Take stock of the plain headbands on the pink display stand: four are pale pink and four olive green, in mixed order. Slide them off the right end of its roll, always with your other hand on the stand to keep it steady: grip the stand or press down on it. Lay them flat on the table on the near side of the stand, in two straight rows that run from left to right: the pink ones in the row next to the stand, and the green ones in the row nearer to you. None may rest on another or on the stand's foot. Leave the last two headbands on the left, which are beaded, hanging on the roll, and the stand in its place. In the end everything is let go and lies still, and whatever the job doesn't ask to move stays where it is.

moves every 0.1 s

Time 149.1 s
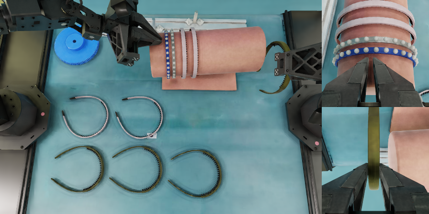C574 R571620309492593535400493496011 L494621328585553505506499400000

R494499459500498503490 L497512498499501503500
R495501459500499504490 L496512499499500503500
R495502459500499506490 L496512499499500503500
R497505460499499507490 L496512499499500503500
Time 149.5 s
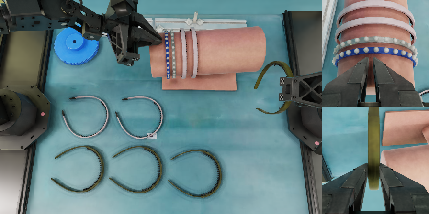C574 R570620295485593534401485497011 L494621328585553505506499400000

R498506460499499508490 L497512499499500503500
R499508461499499510490 L496512498499501503500
R500509461499499511490 L497512499499501503500
R501510461499499513490 L496512499499500503500
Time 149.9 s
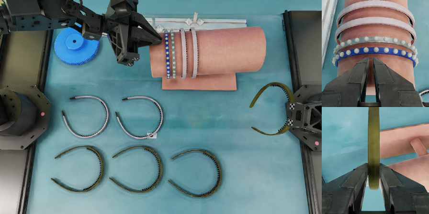C574 R570623283475591533404474500011 L494621328585553505506499400000

R502512462499499514490 L496512499499500503500
R503515462499499516490 L497513499499500504500
R504516463499500517490 L497512499499501503500
R505518463500500519490 L496512499499501503500
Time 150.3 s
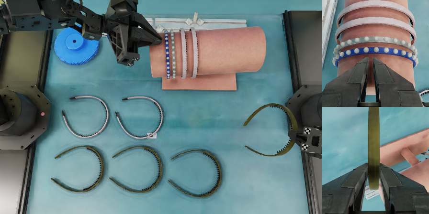C574 R572628271458585531411455504011 L494621328585553505506499400000

R507519464500500520490 L496512499499501503500
R508520464500499521490 L497512499499500503500
R508520464499500521490 L497512499499500503500
R508519465499500522490 L497513498498501504500
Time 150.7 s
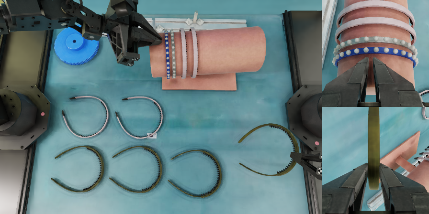C574 R575635259439573530425434510011 L494621328585553505506499400000

R508519465500500522490 L496512498498501503500
R509519465500500522490 L497512499499501503500
R509519465499500522490 L497513499499501503500
R506521470499500519490 L496513499499501503500
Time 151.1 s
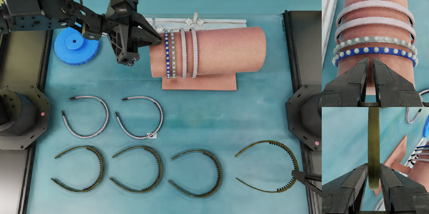C574 R578643249423556531445417513011 L494621328585553505506499400000

R502523475498499515490 L497512499499500503500
R498526485499499509490 L497513499499500504500
R496528490499498504490 L497513499499500504500
R498518493 L497512499499501503500
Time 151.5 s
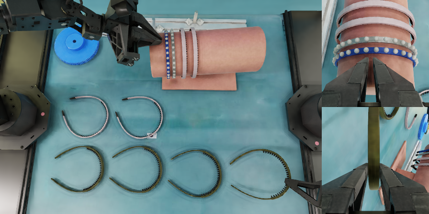C574 R578654244417547530456412514011 L494621328585553505506499400000

R501514495499498500490 L497512498499501503500
R503515497 L496512499499501503500
R505518497499500499490 L497512499499501503500
R505517497499500498490 L497512499499500503500
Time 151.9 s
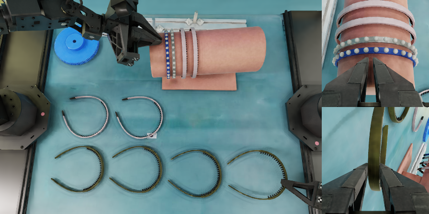C574 R578659243417548530454412514011 L494621328585553505506499400000

R505512497 L496512499499500503500
R504506497499499500516 L496512499499500503500
R504504497498499500516 L496513499499501503500
R504504497499499500513 L497512499499501503500
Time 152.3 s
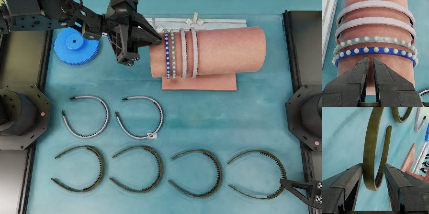C574 R578660243418548530454412515025 L494621328585553505506499400000

R504505497 L497512499499500503500
R504504497 L497512499499500503500
R504504497 L497512499499500503500
R504504497 L497512498499501503500
R506508496497499492500 L497512498499501503500
R508510495495499487500 L497512499499500503500
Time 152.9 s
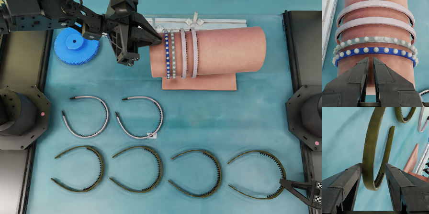C574 R579662243420553529450415517027 L494621328585553505506499400000

R508510496495499487500 L497512499499500503500
R508506496495499489500 L497512499499500503500
R508503497495500489500 L497512498499501503500
R509502497495500489500 L497512498499501503500
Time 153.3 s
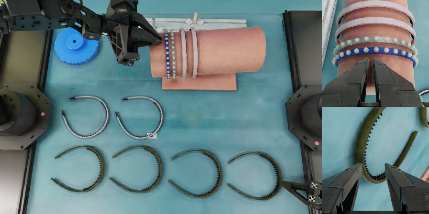C574 R582664241430566525437425521027 L494621328585553505506499400000

R507501498496500491500 L497512499499500503500
R505500498497500495500 L497512499499500503500
R502500500 L497512499499500503500
R501499500 L497512498499501503500
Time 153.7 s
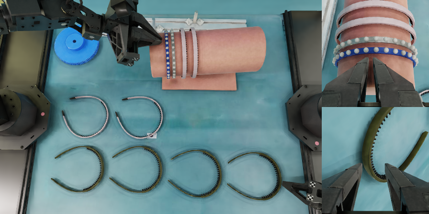C574 R583665241434572524432430523027 L494621328585553505506499400000

L497512498499501503500
R501498499 L497512499499500503500
L497512499499500503500
L497512499499500503500
L497512498499501503500
L497512498499501503500
L497512499499500503500
L497512499499500503500
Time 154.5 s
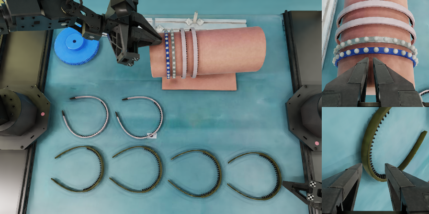C574 R583664241434571524432430523027 L494621328585553505506499400000

L497512499499500503500
L497512498499501503500
L497512498499501503500
L497512499499500503500
R502489500502498493500 L497512499498500503500
R505477500504496487500 L497512499499500503500
R496478509503497486500 L497512499499500503500
R486485516501499488500 L497512499499500503500
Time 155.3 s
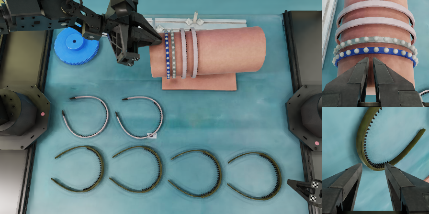C574 R584659243441577524423437515027 L494621328585553505506499400000

R478492523500500491500 L497512498499501503500
R475495528501499492500 L497512498499501503500
R475497530502499492500 L497512499499500503500
R475497530501499492500 L497512499499500503500
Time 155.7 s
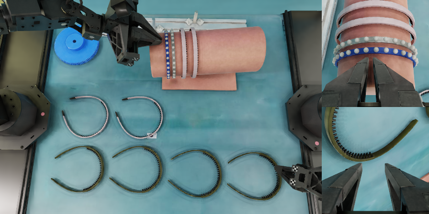C574 R575656253451583525416447511027 L494621328585553505506499400000

R474497531501499492500 L497512499499500503500
R473496531501499492500 L497512498499501503500
R473494531502499493500 L497512498499501503500
R474492530501499493500 L497512499499500503500
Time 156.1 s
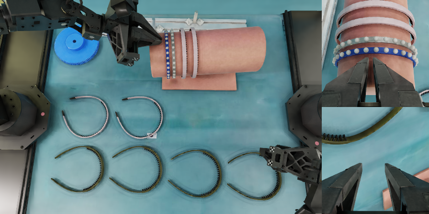C574 R567654263457586527412454508027 L494621328585553505506499400000

R481494521501500495500 L496512499499500503500
R480490519500500495500 L497512499499500503500
R476486519500498494500 L497512498498500503500
R476486518499500496500 L497512498498500503500
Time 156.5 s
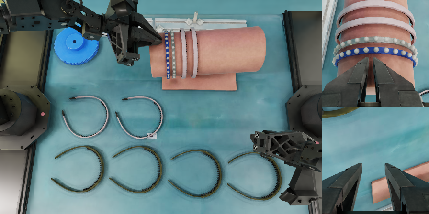C574 R560651274465589529407462504027 L494621328585553505506499400000

R475485520499501496500 L497512498499501503500
R473482521500499495500 L497512499499501503500
R473482521500500495500 L497512499499500503500
R473481523500500495500 L496512499499500503500
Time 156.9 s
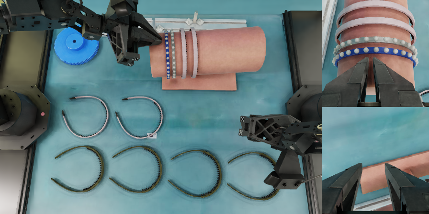C574 R553646282471591530405469501027 L494621328585553505506499400000

R472479523500499495500 L497512499499500503500
R472479525500500495500 L497512498499501503500
R467473531501499493500 L496512498499501503500
R462468537501498492500 L496512499499500503500
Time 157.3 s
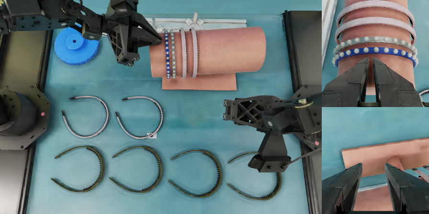C574 R544638292479593531402479498027 L494621328585553505506499400000

R459464542501498491500 L496512499499500503500
R458462544501499491500 L496512499499500503500
R458462543502499491500 L496512499498500503500
R459462543502498492500 L496512498498500503500
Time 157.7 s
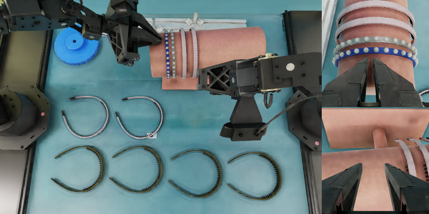C574 R531626306491594534400493494027 L494621328585553505506499400000

R459461544502498492500 L496512499499500503500
R459461545502498492500 L496512499499500503500
R473474531501499495500 L497512499499500503500
R486486516 L497512499499500503500
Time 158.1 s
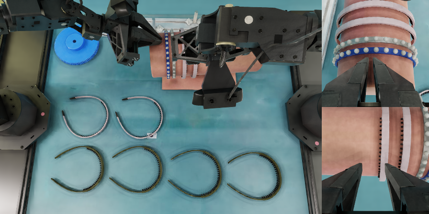C574 R521616319501593536400503493027 L494621328585553505506499400000

R493493505 L496512498499501503500
R494494502 L496512498499501503500
R494495502 L497512499499500503500
R495495502 L496512499498500504500
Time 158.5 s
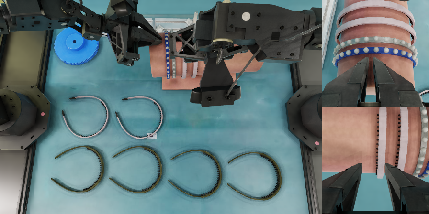C574 R520615319500593536400503493027 L494621328585553505506499400000

R496497502 L497512499499500503500
R498497501 L497512499500501503500
R498499501 L497513499499501503500
L496512499499501503500
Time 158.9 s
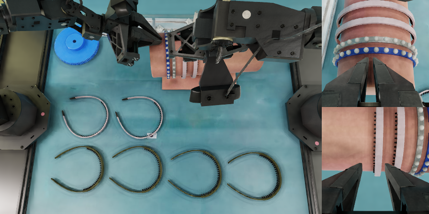C574 R519615319499593536400502492027 L494621328585553505506499400000

L497512499499501503500
L497512499499501503500
L497512499499500503500
L497512499499500503500
R499509504 L497512499499500503500
R498517507 L496512499499500503500
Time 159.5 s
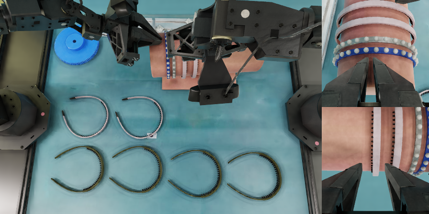C574 R518615320498593536400501492027 L494621328585553505506499400000

R500525509 L497512498499501503500
R503528510 L497512499499501503500
R504520506 L496512499499500503500
R504511502 L496512499499500503500
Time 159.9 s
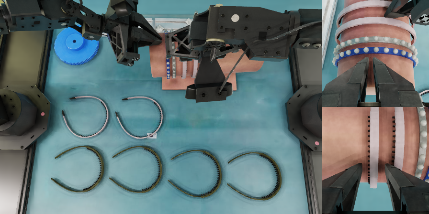C574 R517622323498593536400501492027 L494621328585553505506499400000

R503506500 L496512499499500503500
R504505499 L497512499499501503500
R504505499 L497513498498500504500
R504505499 L497512499499500503500
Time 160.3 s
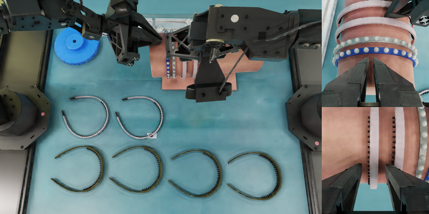C574 R517622323498593536400501492027 L494621328585553505506499400000

R503504499 L497512499499501503500
R503503499 L497512498499501503500
R503504500 L497512499499501503500
R502503500 L497512499499501503500
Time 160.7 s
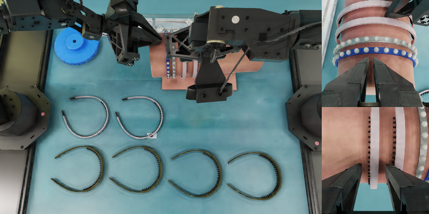C574 R517622323497593536400501491027 L494621328585553505506499400000

R502503500500501500474 L497512499499501503500
R502503500500501500474 L497512499499500503500
R500504500500500500487 L497512499499500503500
R499503500500500500493 L497512499499501503500
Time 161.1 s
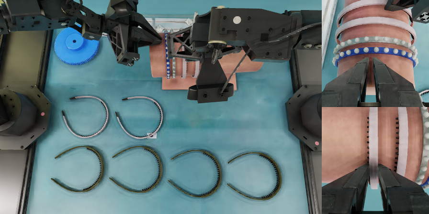C574 R518622323498593536400501492008 L494621328585553505506499400000

R499503500500500500493 L497512499499501503500
R499503500500500500493 L497512499499500503500
R507500500 L497512499499500503500
R515496500 L497512499499500503500
R528496501 L497512498499501503500
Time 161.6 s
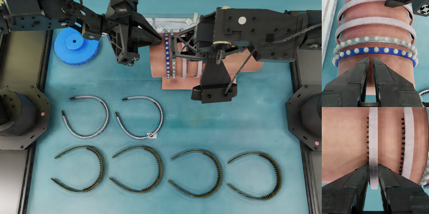C574 R520622323497593537400501491008 L494621328585553505506499400000

R536496502 L497512498499501503500
R541496503 L497512499499501503500
R541497503 L497512499499500503500
R541497503 L497512499499500503500
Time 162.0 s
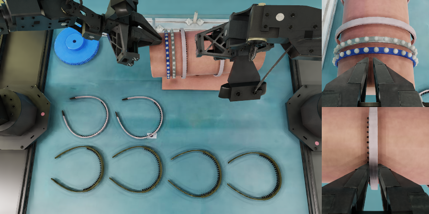C574 R535622324499593536400502492008 L494621328585553505506499400000

R541497503 L497512499499500503500
R541497503 L497512498499501503500
R541497503 L497512499499501503500
R540497503 L497512499499500503500
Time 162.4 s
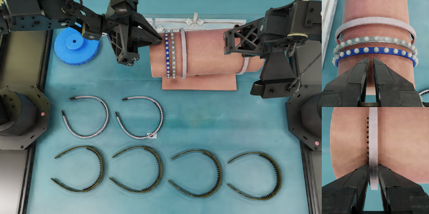C574 R550621325499593536400502492008 L494621328585553505506499400000

R540499503 L497512499499500503500
R540499503 L497512499499501503500
R539499502 L497512498499501503500
R535498497500500501493 L497512499499500503500
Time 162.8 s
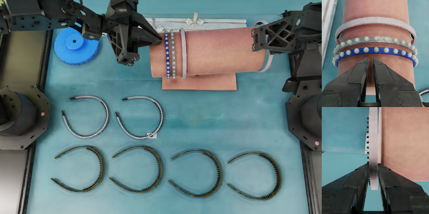C574 R565621326498593536400500492008 L494621328585553505506499400000

R532499493500501502493 L497512499499500503500
R523498483500502503493 L497512499499500503500
R517498475500503504493 L497512499499501503500
R509496466500502506493 L497512498499501503500
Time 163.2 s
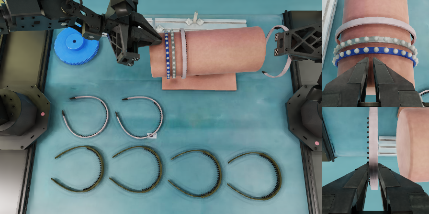C574 R573620322495593537400496496008 L494621328585553505506499400000

R505495461500502507493 L497512499499500503500
R503495459501502507493 L497512499499500503500
R503495459501502507493 L497512499499500503500
R503495460501502507493 L497512498499501503500
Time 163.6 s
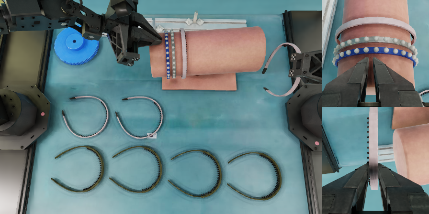C574 R576618306486592537401484502008 L494621328585553505506499400000

R502495461502502508493 L497512498499501503500
R500497464502502508493 L497512499499500503500
R497499466502502508493 L497512499499500503500
R493501470502504509493 L497512499499500503500
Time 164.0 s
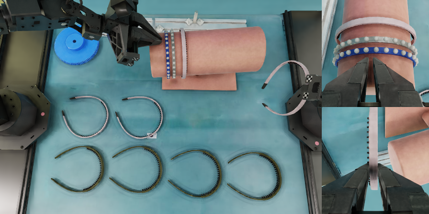C574 R576617293477589539404472508008 L494621328585553505506499400000

R490504472503504509493 L497512498499501503500
R486507475503504510493 L497512498499501503500
R483509477503504511493 L497512499499500503500
R479512480503505513493 L497512499499500503500
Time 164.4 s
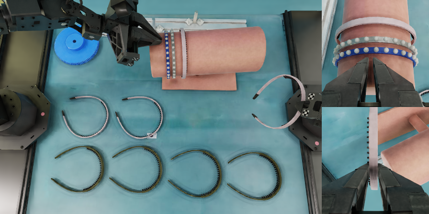C574 R572619285467585542410458514008 L494621328585553505506499400000

R476513483503506513493 L497512499499500503500
R472516487503506514493 L497512498499501503500
R470517490503506515493 L497512498499501503500
R466519492503506516493 L497512499499500503500
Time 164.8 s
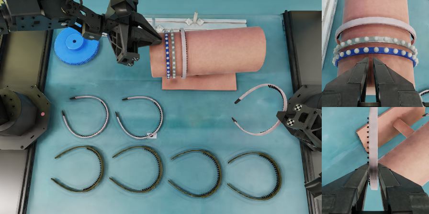C574 R563625281457577547421443522008 L494621328585553505506499400000

R464521494503506516493 L497512499499500503500
R463522495503506516493 L497512499499500503500
R463522497503507516493 L497512498499501503500
R463522498504507517493 L497512498499501503500
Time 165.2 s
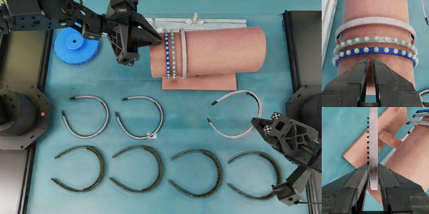C574 R551633279447567553437428528008 L494621328585553505506499400000

R463521498504507517493 L497512499499500503500
R463521498503507517493 L497512499499500503500
R463520498503507517493 L497512499499500503500
R464521498502506516493 L497512498499501503500
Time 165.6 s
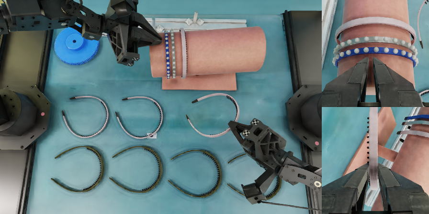C574 R541641279442555559453417531008 L494621328585553505506499400000

R464520497502505515493 L497512498499501503500
R471524500501503510493 L497512499499500503500
R478527501500501506493 L497512498499500503500
R486517501500500504493 L497512499499500503500
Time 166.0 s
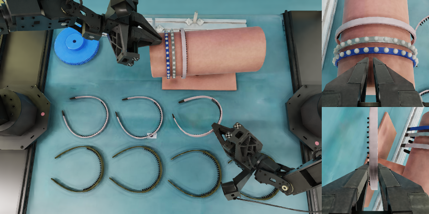C574 R532652279439548563465412532008 L494621328585553505506499400000

R491514498498500501494 L497512498499501503500
R494515496497500500494 L497512498499501503500
R496511497497500500493 L497512499499500503500
R498511496496500499493 L497512499499500503500
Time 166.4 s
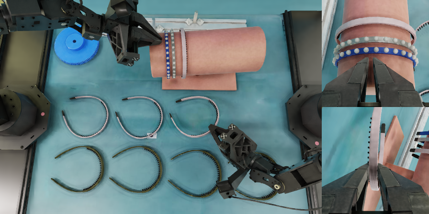C574 R531657279439549562463413533008 L494621328585553505506499400000

R499511494495500498493 L497512499499500503500
R500511494495500498493 L497512498499501503500
R499506496496501500520 L497512498499501503500
R498502497498501501520 L497512499499500503500
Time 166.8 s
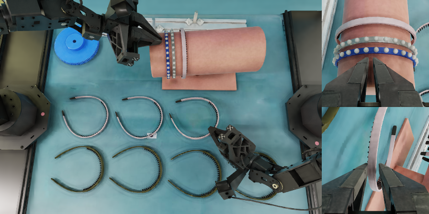C574 R532661278441554560460416536019 L494621328585553505506499400000

R498500498499501501514 L497512499499500503500
R497498498 L497512499499500503500
R497498498 L497512499499500503500
R497497498 L497512498499501503500
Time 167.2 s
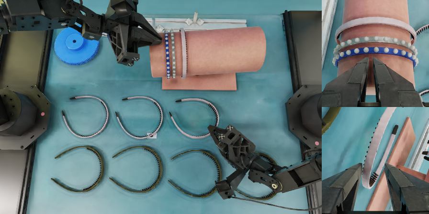C574 R532661278442554560460416537026 L494621328585553505506499400000

R497497498 L497512498499501503500
R499501496494500496500 L497512499499500503500
R501504495489500491500 L496512499499500503500
R502504496489500492500 L497512499499500503500
